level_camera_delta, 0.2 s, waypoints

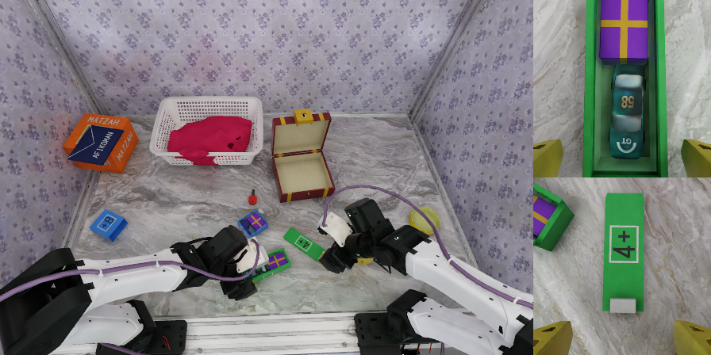R 183 770 316, -41 86 30, 59 0 80, 62. L -38 811 264, 46 86 20, 41 0 -91, 73. Camera 848, 2 82 57, 100 -2 0

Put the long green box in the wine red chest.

R500500500500500500501 L500500500500500500466
